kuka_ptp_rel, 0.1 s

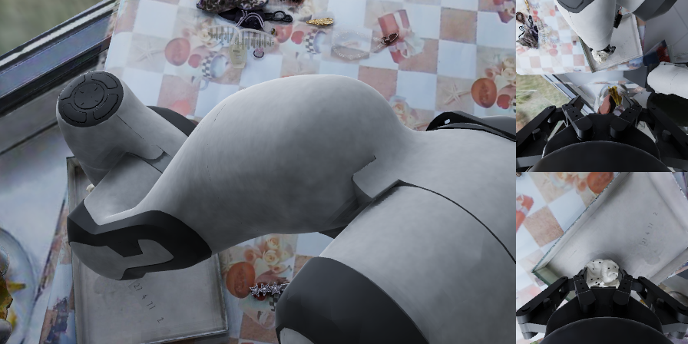R joints 31 30 21 -122 -17 148 135, 342 138 40, -4 0 -100, -89 46 3, 59. L joints -1 -41 -1 -152 0 113 45, 335 300 328, 3 1 -100, -100 4 -2, 85. Camera 86 -73 952, 34 5 -94, 14 -99 0

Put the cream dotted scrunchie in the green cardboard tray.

R: PTP_REL {A1 0.04, A2 -0.06, A3 -0.01, A4 0.05, A5 0.08, A6 -0.14, A7 0.00}
R: GRIP(19.2)
